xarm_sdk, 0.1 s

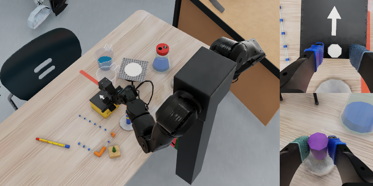R 209 -247 65, 86 31 -42, 33 -94 0, 25. L 359 61 84, 54 -5 -84, -6 -100 3, 36. Camera -186 544 1206, 35 -44 -83, -78 -63 1
right.set_servo_cartesian([209.4, -247.3, 65.2, -179.3, -65.5, 18.9])
right.set_gripper_position(232)
left.set_servo_cartesian([358.9, 61.3, 84.0, 178.3, -32.7, -2.2])
left.set_gripper_position(329)

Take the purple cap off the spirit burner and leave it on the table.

right.set_servo_cartesian([208.5, -250.4, 89.2, -180.6, -65.3, 19.1])
right.set_gripper_position(0)
left.set_servo_cartesian([359.0, 64.5, 83.8, 179.4, -33.1, -3.3])
left.set_gripper_position(335)
